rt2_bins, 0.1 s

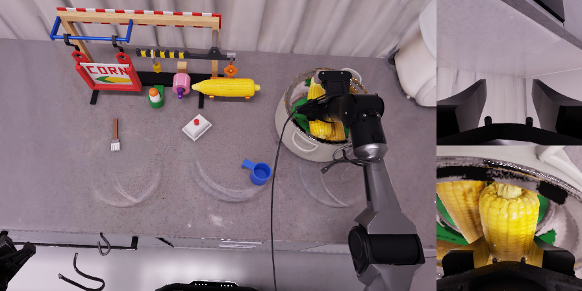R 544 -277 116, 50 1 -87, -3 100 0, 48. L 159 437 171, 62 53 -58, -64 77 1, 52. Camera 139 0 772, 40 -1 -91, 3 -100 2

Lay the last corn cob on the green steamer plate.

0 129 128 129 127 127 127 226 128 128 128 128 128 128 100
